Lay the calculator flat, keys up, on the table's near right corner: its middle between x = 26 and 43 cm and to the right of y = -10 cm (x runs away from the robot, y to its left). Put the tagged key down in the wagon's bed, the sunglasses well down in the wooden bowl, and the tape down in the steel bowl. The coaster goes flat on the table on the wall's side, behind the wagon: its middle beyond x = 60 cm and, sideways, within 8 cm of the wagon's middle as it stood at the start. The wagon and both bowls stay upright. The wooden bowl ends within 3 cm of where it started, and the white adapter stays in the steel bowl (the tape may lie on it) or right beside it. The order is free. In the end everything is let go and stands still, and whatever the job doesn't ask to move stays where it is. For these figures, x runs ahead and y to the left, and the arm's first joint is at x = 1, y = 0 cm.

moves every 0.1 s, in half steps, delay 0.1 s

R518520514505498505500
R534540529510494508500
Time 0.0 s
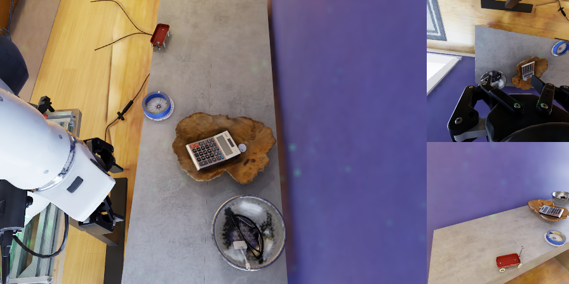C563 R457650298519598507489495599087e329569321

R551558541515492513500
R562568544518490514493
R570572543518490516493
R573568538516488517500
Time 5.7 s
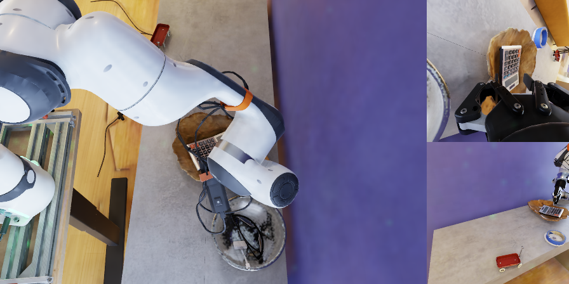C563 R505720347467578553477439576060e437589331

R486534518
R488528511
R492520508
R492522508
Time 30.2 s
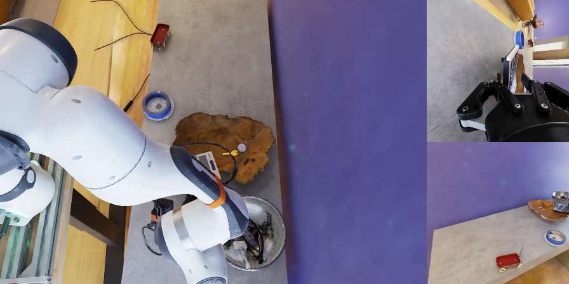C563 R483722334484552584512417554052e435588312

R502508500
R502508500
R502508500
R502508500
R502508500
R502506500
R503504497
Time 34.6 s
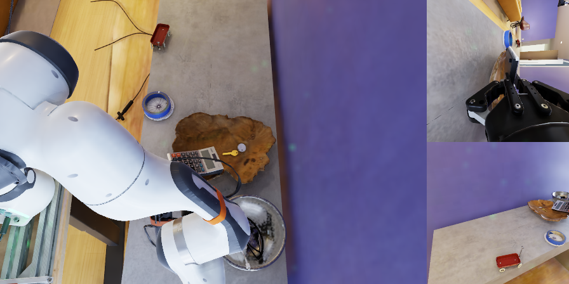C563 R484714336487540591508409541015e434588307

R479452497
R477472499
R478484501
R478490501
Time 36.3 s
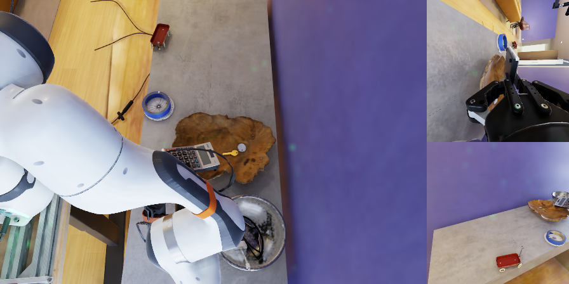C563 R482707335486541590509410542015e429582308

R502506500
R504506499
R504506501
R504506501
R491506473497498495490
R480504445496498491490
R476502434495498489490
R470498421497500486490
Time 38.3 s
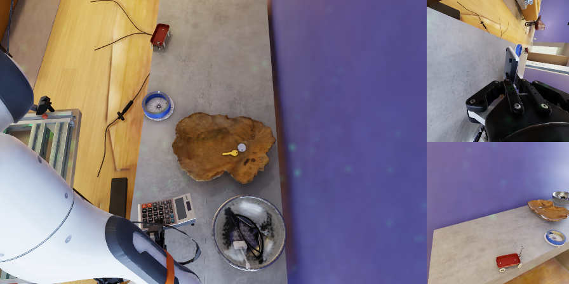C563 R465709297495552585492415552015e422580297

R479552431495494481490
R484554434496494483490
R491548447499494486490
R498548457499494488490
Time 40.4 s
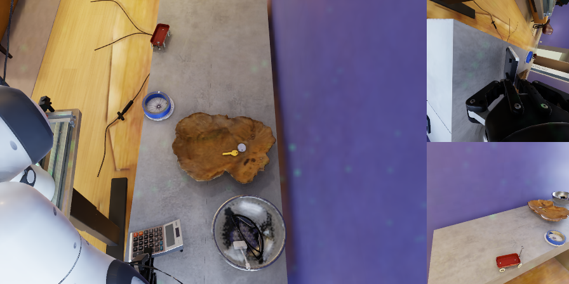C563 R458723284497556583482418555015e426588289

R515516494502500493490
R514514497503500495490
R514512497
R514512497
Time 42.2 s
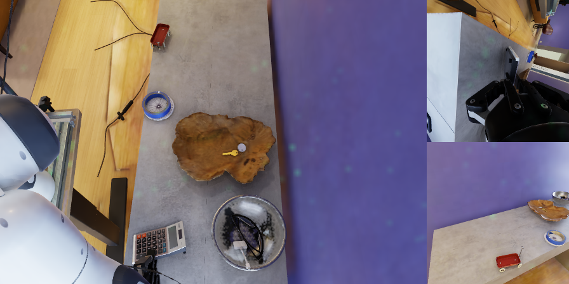C563 R460726283498555583481418554015e427590288

R502498501501500498515
R500500500502500500515
R500500500502500500506
hold
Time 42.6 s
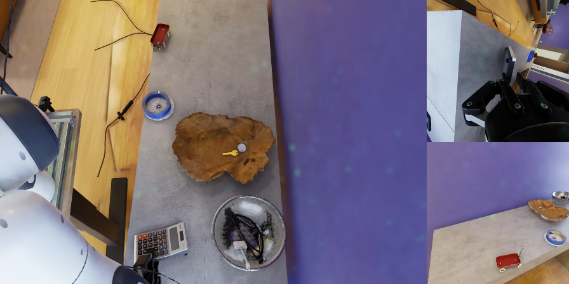C563 R460726283499555583480418554030e427590288

hold
hold
hold
hold
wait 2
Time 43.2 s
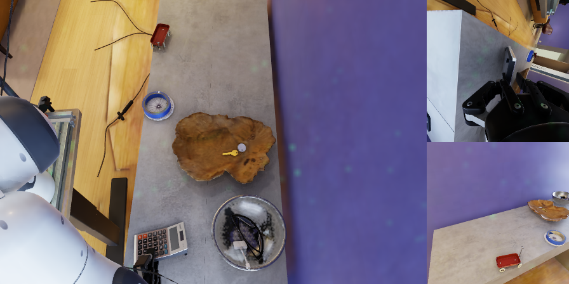C563 R460726283499555584480418553030e427591287

R500512498500500500510
R499524496498500500510
R499534494498500500512
R501540494498500500505
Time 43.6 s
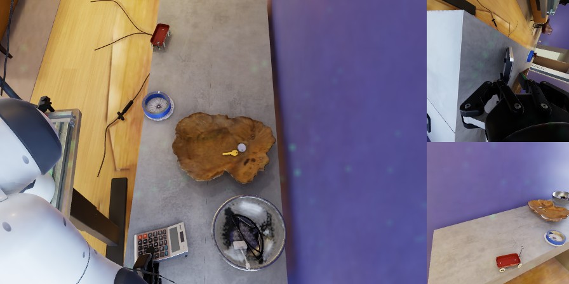C563 R460727283499554584480418553040e428592287

R504536483498500500505
R507528471
R509518463
R509510463
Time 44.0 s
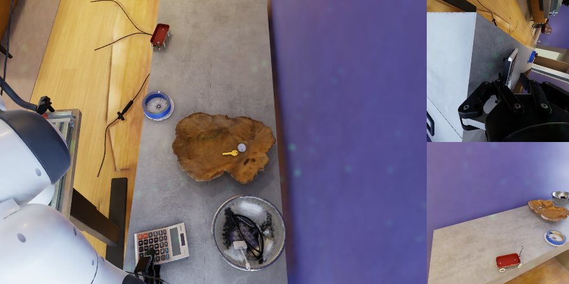C563 R460731281499554584480417553046e429595285

R508504467
R504500476
R502500481
R500500482
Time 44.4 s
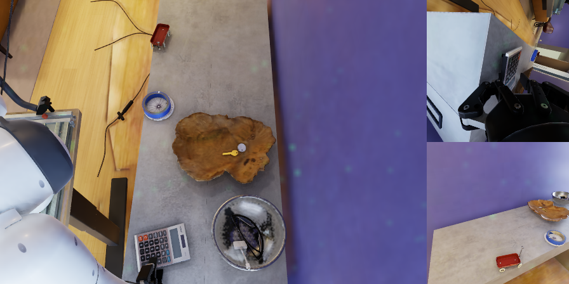C563 R462732277500555584480418553046e429597283

R499502480
R499502478
R497502480
R494502485
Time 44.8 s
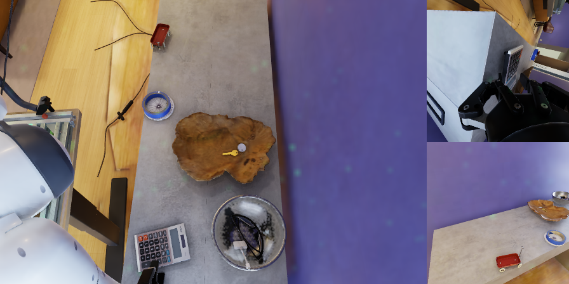C563 R463731274501554584479418553046e429599282

R491502490
R490502494497496505500
R491502496497496505500
R493500496
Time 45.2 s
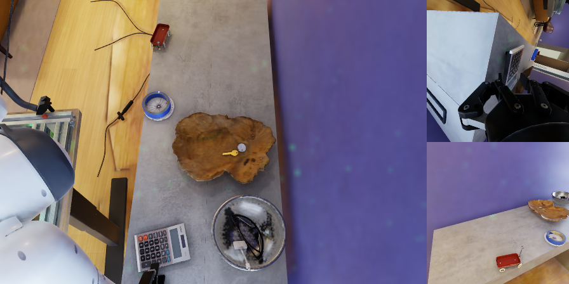C563 R463732274501554584479418553046e429599281

R493500496
R493500498
R493500498
R493500498
R493500498
R493500498
R495500497
hold
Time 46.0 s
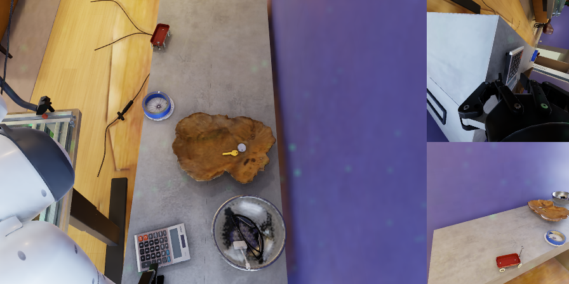C563 R462732273499555584479418553046e429599281

hold
hold
hold
R509468496492512508500
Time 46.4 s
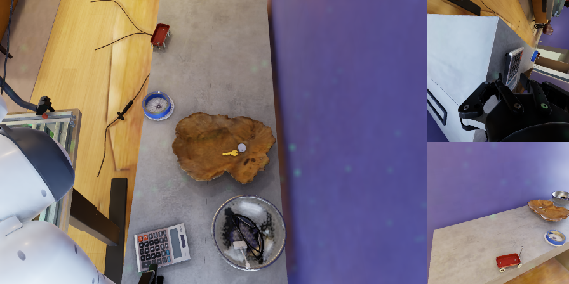C563 R462732273499555584479418554046e429599282

R517436492483524514500
R527406491475534516505
R532386494469540518505
R540386511467544516506
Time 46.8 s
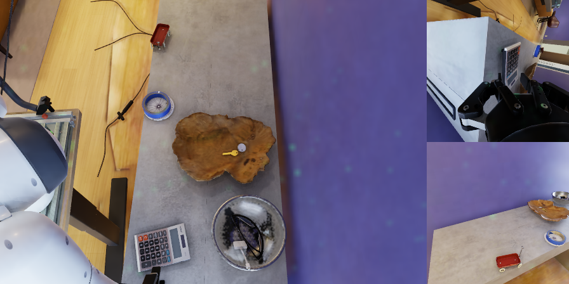C563 R465724269502562579494422562051e426592286

R545398524467546516500
R548424538469546516500
R550444545469546516500
R556464550471546517500
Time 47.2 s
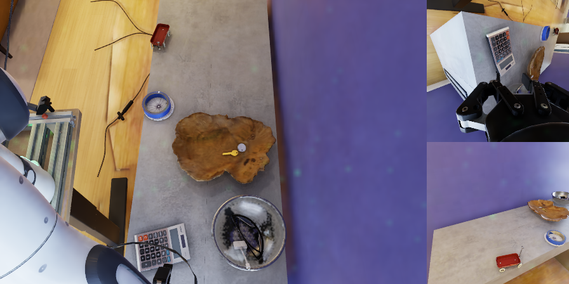C563 R473713270509573568512432572054e420579295

R558476554471546517500
R562484553471548517505
R564488552471548517505
R564488552471546515505
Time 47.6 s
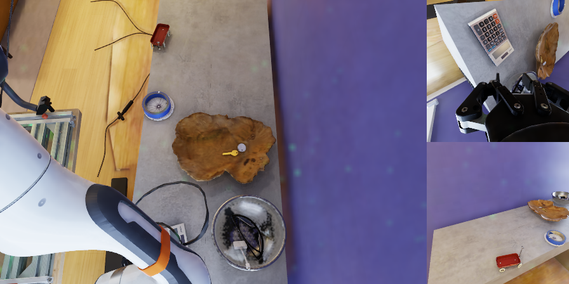C563 R484710276513584553534446577057e417573305

R564488552471546515500
R564488550471544517500
R561490547472544519500
R560490545472544519500
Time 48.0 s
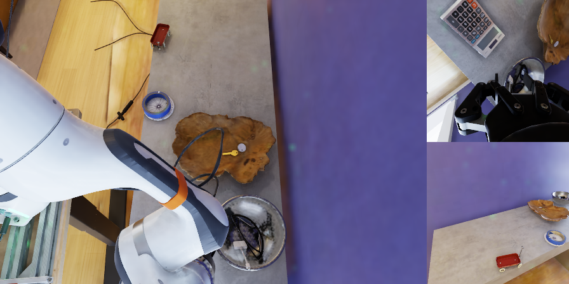C563 R498709284513593535557464574060e416571314

R563490540471542517500
R566492535469542518506
R567496531470542520506
R568510525470542520506
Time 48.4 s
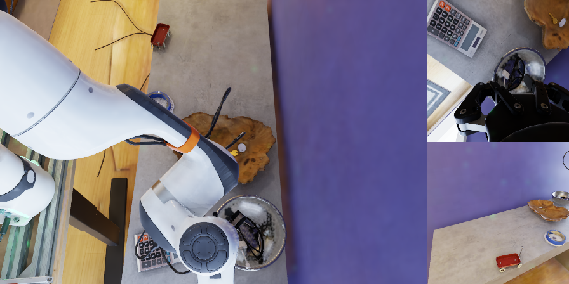C563 R507707291510597521572478566064e418571320

R568524518470542520500
R549528507477530514500
R542538502482520511500
R532540496488514509500
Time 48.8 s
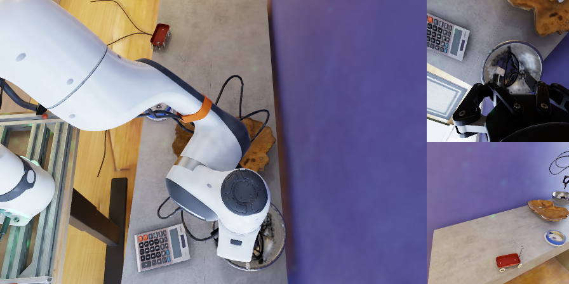C563 R516707296505600507584492553068e423575327

R530536495491510506500
R526532496493508506500
R522528499495506505500
R517522502495504505500
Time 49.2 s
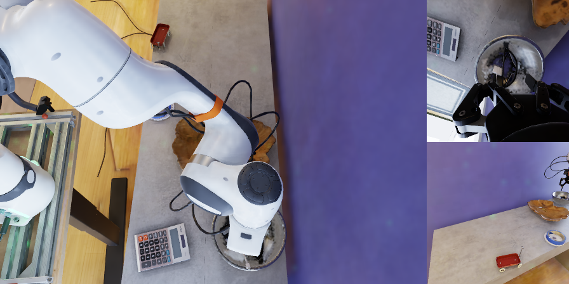C563 R521712296503600503587496549068e428579330

R513520503497504505500
R512518505497504505500
R511516503497504505500
R511516503497504505500
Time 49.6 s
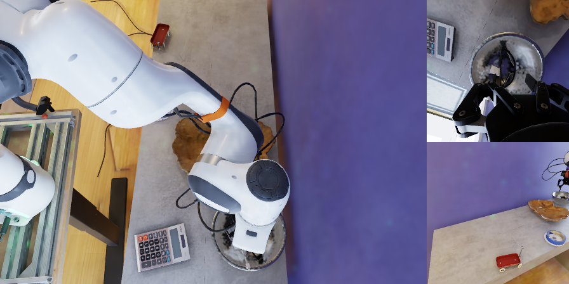C563 R523715297502600501588498547068e431582331

R507512502
R502510501
R500506500
R498504499
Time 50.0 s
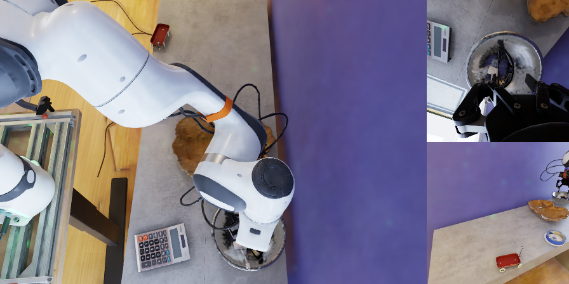C563 R525716298501600501589499546068e433584332

R497502497
R495502497
R495500497
hold
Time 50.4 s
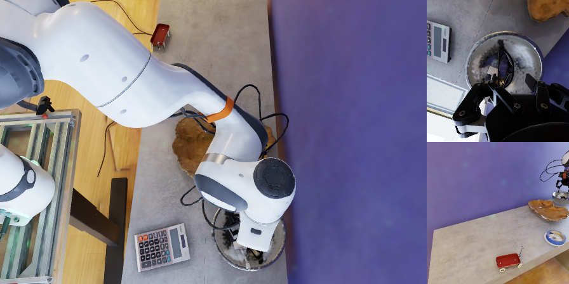C563 R525716297501600500589499546068e433584332

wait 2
R498522499
R498544499
R498542499
R502550500
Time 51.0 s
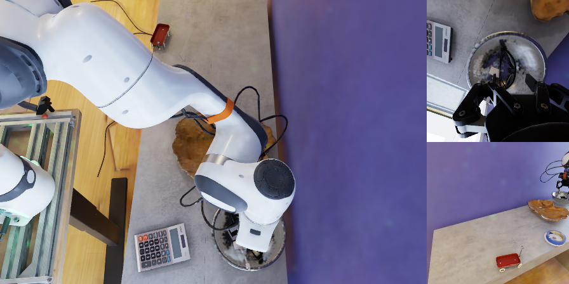C563 R523720297498600500589502546068e434586333

R509550502
R513542503503500495500
R513540503502500493500
R515536502504500493500
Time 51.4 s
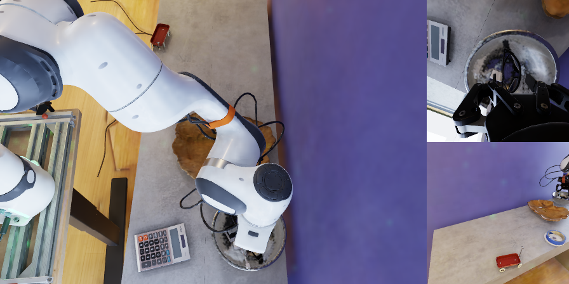C563 R523725297497600498589503546068e436589333

R513532501504500493500
R513522501505500495500
R513520501505500495500
R513520503504500493500
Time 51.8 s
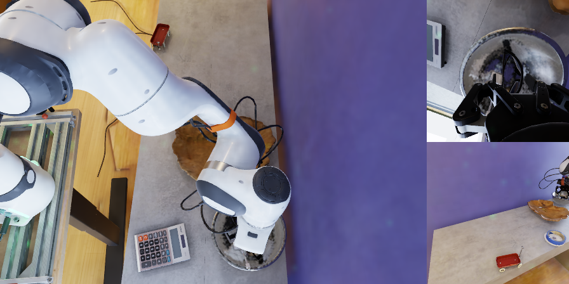C563 R523729297497600498589504545068e438591334

R513522503504500493500
R511524503504498493500
R511520503504498493500
R511516502505498495500
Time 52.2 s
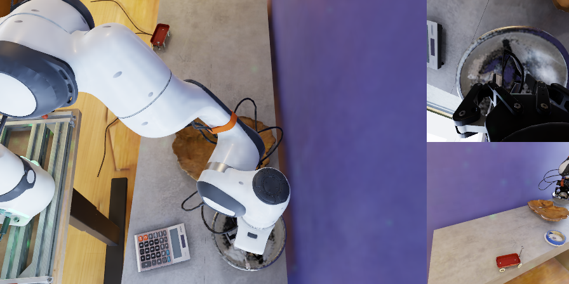C563 R523732297497600498589504545068e439593334

R511510502507498494500
R511506502506498492500
R511504502506498492500
R511504502504498493500
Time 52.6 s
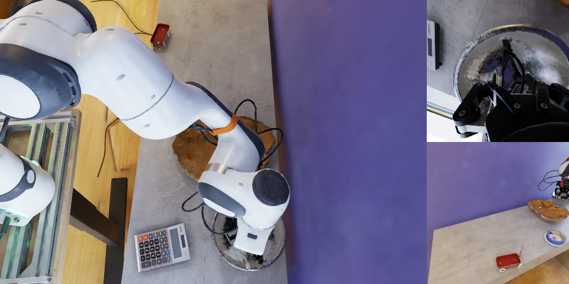C563 R523732297497600498589503545068e440593333

R509504504505498495500
R509504504505498495500
R509504504505498495500
R509504504505498495500
R507504504505498495500
R507504502505498495500
R504502501
hold
